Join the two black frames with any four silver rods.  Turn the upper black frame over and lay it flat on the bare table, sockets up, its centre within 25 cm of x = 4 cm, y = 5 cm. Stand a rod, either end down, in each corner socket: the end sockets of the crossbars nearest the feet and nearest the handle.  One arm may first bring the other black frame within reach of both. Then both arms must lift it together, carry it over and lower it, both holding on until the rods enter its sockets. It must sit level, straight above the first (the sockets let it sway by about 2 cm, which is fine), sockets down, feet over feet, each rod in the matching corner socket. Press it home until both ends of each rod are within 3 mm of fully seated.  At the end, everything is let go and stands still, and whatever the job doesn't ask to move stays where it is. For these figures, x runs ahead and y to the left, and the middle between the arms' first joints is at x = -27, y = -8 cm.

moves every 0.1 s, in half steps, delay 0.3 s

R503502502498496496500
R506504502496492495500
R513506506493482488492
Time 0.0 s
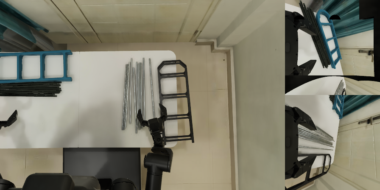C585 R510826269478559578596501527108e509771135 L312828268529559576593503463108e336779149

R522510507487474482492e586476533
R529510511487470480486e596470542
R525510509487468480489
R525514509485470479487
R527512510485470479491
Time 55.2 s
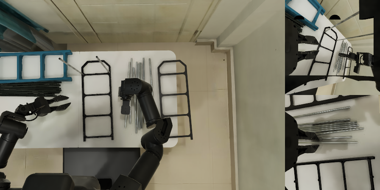C585 R478854284500600500400500506020e513757226 L396826272565571528539500408026e323776177

R499508502
R500508500
R500506500
R500506500
R500500500
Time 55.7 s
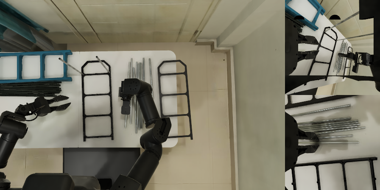C585 R478856284500600500400500506020e512757227 L396826272565571528539500408026e323776177

R500500500
hold
hold
hold
hold
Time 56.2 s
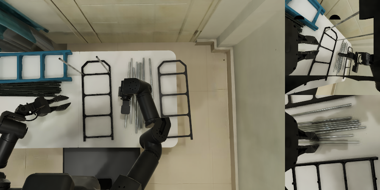C585 R478856285500600500400500506020e511757227 L396826272565571528539500408026e323776177

R500500500500500500481
R500500500500500500481
R500500500500500500488 L500500500500502500500
R501500498500500500493 L500500500500504500500
R501488498500500500493 L500500500500506500500
R501476498500500500493 L501500498500508500500
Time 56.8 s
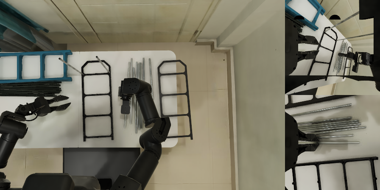C585 R478856285500600500400500506008e512757227 L396826272565571527539500408026e323775178

R500454500509500508493 L501500498500510500500
R500438500518502516493 L500500500500510500500
R505432492524502522493 L500500500500510500500
R504430486526500526493 L499500497500512500500
R501432479529498526493 L499500497500514500500
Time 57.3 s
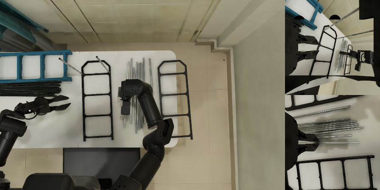C585 R477848285494600506400494507008e519756221 L396826272567571523532500405026e322775180

R500432474530498524493 L498500499500512500500
R494436468527496524493 L500500500500512500500
R494440465527496524493 L500502500500514500500
R489444462528494523493 L498502499500514500500
R483448456528492523493 L497502501500512500500
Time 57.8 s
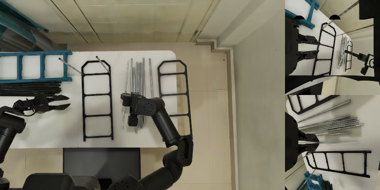C585 R476831280471591529405469501008e540751201 L396826271569571515521500402026e321773184

R476452452527490522493 L498500499500512500500
R474456448526490519493 L498500499502512501500
R463460446526488519493 L498502499502512501500
R458464443526486519493 L498502499499512502500
R475482458514490511493 L499500502499508502500
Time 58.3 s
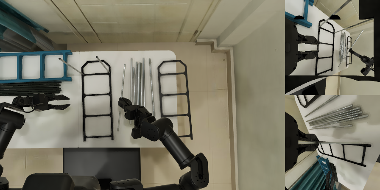C585 R470816273451571550414451485008e553738184 L396826271571570507510500400026e321772188

R470486457512490510493e506480490 L501498503500508500500
R457470463522488514493e503490488 L501500498500510500500
R464480463514490511493 L503502499500508500500
R464484463514488511493 L503500499500508500500
R451474462522484514493 L501500498500510500500
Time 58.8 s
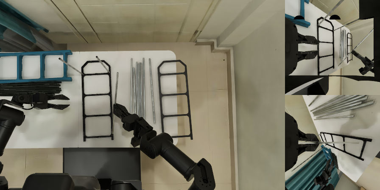C585 R461808263437553557424445466008e557727179 L395826270571571501501500400026e321771192

R460482465514490511493 L500500500500508500500
R458482469515490510493 L502502501500508500500
R447476464523484512493 L503500499500510500500
R456480469517488511493 L503500499500508500500
R460484474516488508493 L500500500501508498500
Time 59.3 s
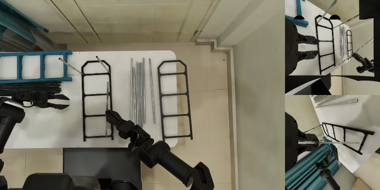C585 R452803255427539556433446450008e556731175 L395826270570571495494500400026e322771195

R447478468522482510493 L501500498500510500500
R457484475516488508493 L501500498500508500500
R458484476519488507493 L503500499500508500500
R448482467523482508493 L501502498500510500500
R460488474516486505493 L502500501500508500500
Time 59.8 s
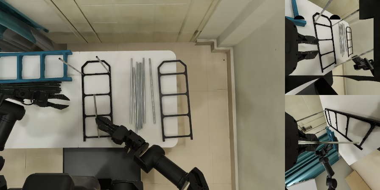C585 R440799247417523551445450433008e553741168 L395826270570571490486500401026e323771198

R461488475517486506493 L502500501500508500500
R451486466525480506493 L501500498500512500500
R463492476516486505493 L501500498500508500500
R465490477517486504493 L502500501500508500500
R454490464527478503493 L501500498500512500500
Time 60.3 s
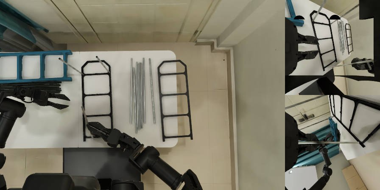C585 R428796238409510540460462417008e548750165 L395826269569571484478500403026e325770201

R450492456528474504493 L503500499502512501500
R456494458528476501493 L500500500502510501500
R476496478516486501493 L501500498500506500500
R481498478516486501493 L500502500500504500500
R481502471520482498493 L503500499500506500500e495488516
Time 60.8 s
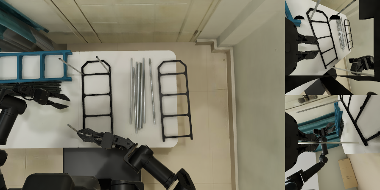C585 R417795228403502523477480405008e542758165 L395826269567571479470500405026e327769205

R483500475516484501493 L503500499e495486516
R490500479514488500493 L497500501500504500500
R491502480513488499493
R493502481511488498493 L502500501500504500500
R496502488510492499493
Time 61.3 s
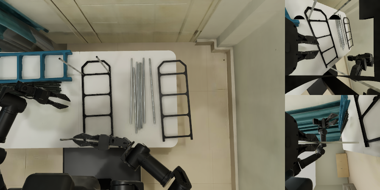C585 R413795221400500510490494401008e539762166 L395826268567571476466500406026e327768207

R499506494506496502493
R498512499 Le491488506
R499514502 Le490488508
R500512500
R500508500
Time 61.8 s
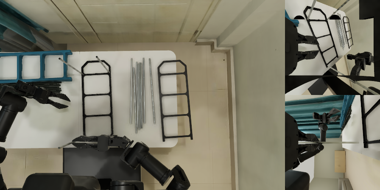C585 R412797218400500504496500400008e538763167 L396826269567570475465500406026e327767209

hold
hold
hold
hold
R502504501
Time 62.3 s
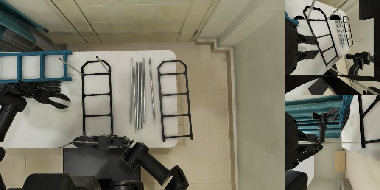C585 R412798218400500504496500400008e536765167 L395826269566571475465500407026e326766209

R502510501
R502516501
R502510501
R500508500
R499508502
R500510500
R500510500
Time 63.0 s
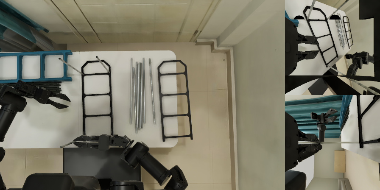C585 R413801218400499504496500400008e535766167 L395826269566571475465500406026e326766209

R500512500
R499512502
R500506500
Re506496506
hold
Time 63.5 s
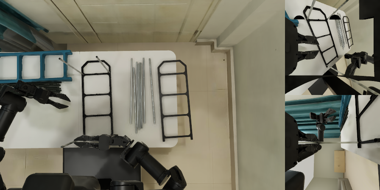C585 R412804218400499504496500400008e534767167 L395826269566571475465500406026e326766209

hold
hold
hold
R501502503
R498504503499502497493
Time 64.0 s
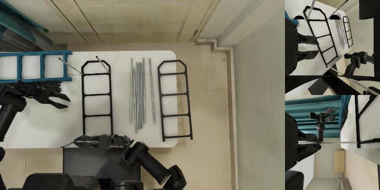C585 R413804218400500503496500400008e535767168 L395826269566571475465500406026e326766209

R498502503
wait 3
R500500500500498500514
hold
hold
R500502500500500500494
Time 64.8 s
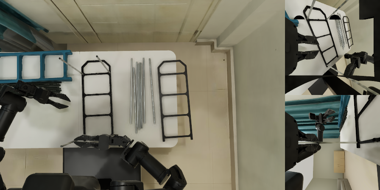C585 R412804219400501504496500400009e535766168 L395826269566571475465500406026e326766209

R500502500500500500508
R500500500500500500509
R511500498500500500510
R523500498
R541506507493508493500
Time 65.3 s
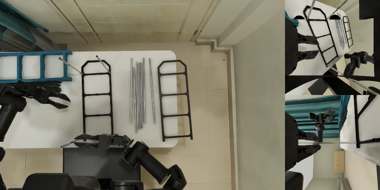C585 R412804219400501504496500400023e536765168 L395826269566571475465500406026e326766209

R552510514485514486500
R559514523480516483500
R559518530479518482500
R542512524487514487500
R539512525489512488500
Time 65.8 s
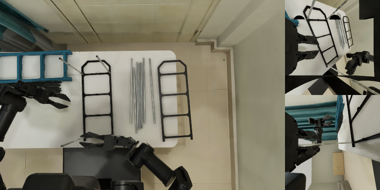C585 R422806222401509512488491401027e542759168 L395826269566571475465500406026e326766209

R545520538485514486500
R548520540486514484500
R546520543486514484500
R547524545485514486500
R549524550485514486500
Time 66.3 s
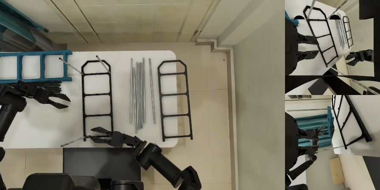C585 R434811231406524523473481406027e549749170 L395826269566571475465500406026e326766209

R531514534492508490500
R531514537494508491500
R540522545489512488500
R549526557486516484500
R532514539492510490500
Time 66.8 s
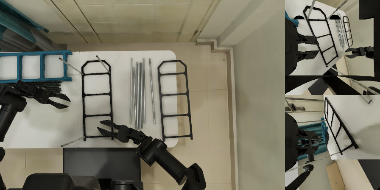C585 R443817240411536528461473412027e552743173 L395826269566571475465500406026e326766209

R532516539492510490500
R541526547487514487500
R547526561488516485500
R528514542494510491500
R528514542492510490496
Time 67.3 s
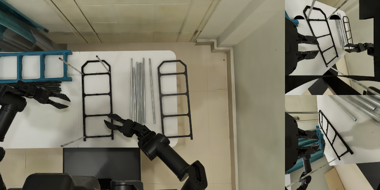C585 R453823250420550532448468421027e552742177 L395826269566571475465500406026e326766209

R538524548487514487500
R543524559488516485500
R541526559486516484500
R541528559484518485500
R533520552487514487500
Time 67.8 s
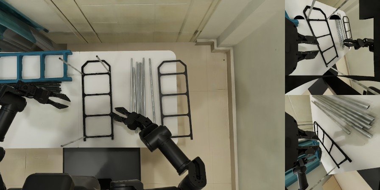C585 R463830261430562535436467431024e551745181 L395826269566571475465500406026e326766209

R532522551485516486500
R535530553483520482500
R522518543489514488500
R519516541487514487500
R530528543480520483500
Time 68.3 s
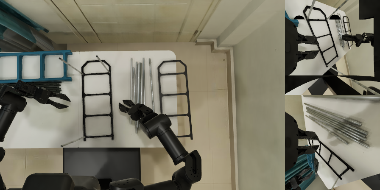C585 R473838273446577533422468447024e545751189 L395826269566571475465500406026e326766209

R515514533488514490500
R511512531489514488500
R517522525482518484500
R507510526488514490500
R508508524489514488500
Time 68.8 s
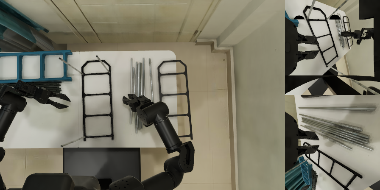C585 R479844280461587529412473462024e537757199 L395826269566571475465500406026e326766209

R511514519484516485500
R503508518486514489500e468498546
R503506518488514490495e472492544
R510512511485514486495
R502512508484514488500
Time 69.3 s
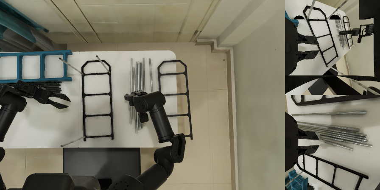C585 R481847284475595520405480477024e527761210 L395826269566571475465500406026e326766209

R499508509482518484500
R500508507480522480500
R491506506479522484500e453480551
R493504503483518486500e463474547
R510502504490508489500
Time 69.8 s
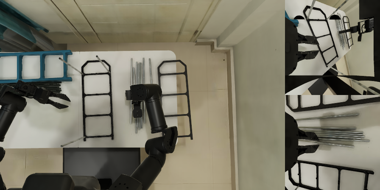C585 R484851286494600508400494494020e517760220 L395826269566571475465500406026e326766209

hold
hold
hold
hold
R500506500
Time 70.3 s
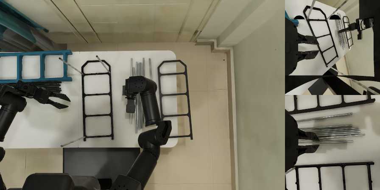C585 R484851286499600500400499503020e510758226 L395826269566571475465500406026e326766209

R501512498500498500500
R503512499
R502512501
R499514502
R500512500
R500510500e507490504
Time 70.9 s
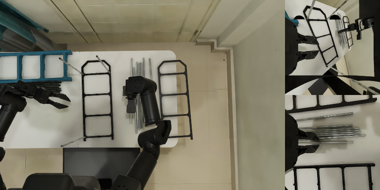C585 R484854286499600500400499502020e510757227 L395826269566571475465500406026e326766209

R500508500e508490505
R507508500
R504508500
R502506501
R500500500
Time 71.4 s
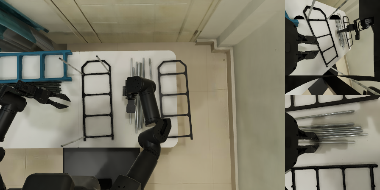C585 R483856286499600500400499501020e510756228 L395826269566571475465500406026e326766209

R500500500
hold
hold
hold
R500500500502500501481
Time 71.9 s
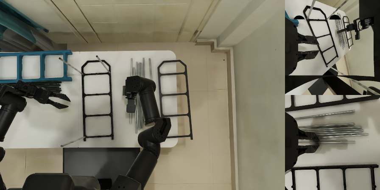C585 R483856286499600500400499502020e510756228 L395826269566571475465500406026e326766209

R500500500502500501481
R500502500499500502488
R498502499499500502493
R501490498500500500492
R502478497500500500492
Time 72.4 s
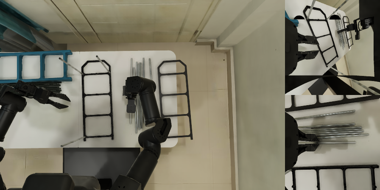C585 R483856287498600500400498502009e511756228 L395826269566571475465500406026e326766209

R497456498507498507492
R489442498515496517492
R489438491521492523492e594494439
R490436486523490527492e595484433
R492440476524488525492
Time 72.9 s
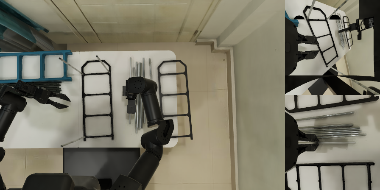C585 R482848286493600505400493500009e518756223 L395826269566571475465500406026e326766209

R490442475524488525492
R486444470524486525492
R487444468524486525492
R486448463524486525492
R485452460523486524492
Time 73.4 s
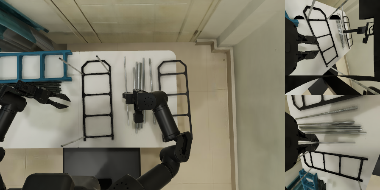C585 R477832282467591524406470486009e537752206 L395826269566571475465500406026e326766209

R482456453521484523492
R482458453524482522492
R482462450524482522492
R481468445522482521492
R477470443520480520492
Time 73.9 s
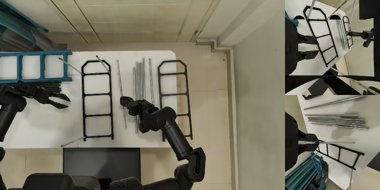C585 R472819274443574537418454465009e550742190 L395826269566571475465500406026e326766209

R477474440520478520492
R477474443520478520492
R478480441519478519492
R477480443520478520492
R477482443520478520492
